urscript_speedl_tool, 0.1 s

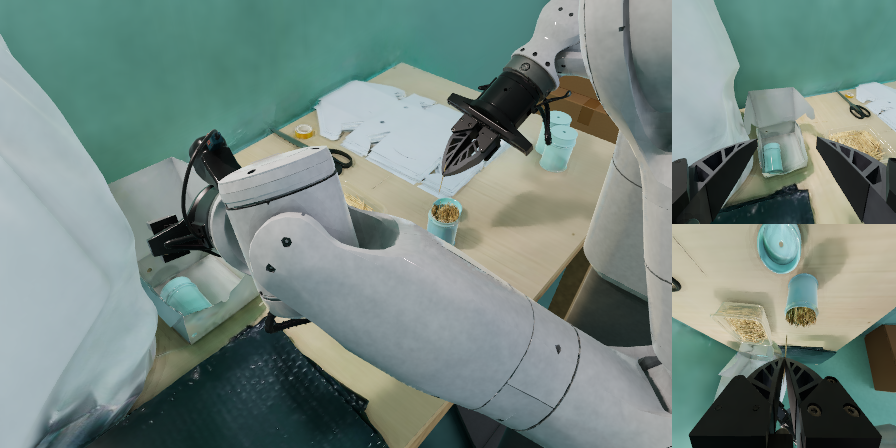R 169 474 637, -65 61 -46, 65 12 -75, 1. L -141 394 438, -44 57 69, 84 0 54, 80. Camera 616, 0 68 73, 100 0 0

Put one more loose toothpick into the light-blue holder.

speedl(in_tool([0.007, -0.001, 0.007, 0.04, -0.07, 0.02]), a=5) # right
rq_move(255) # right
speedl(in_tool([0.000, 0.000, 0.000, 0.00, 0.00, 0.00]), a=5) # left
rq_move(0) # left
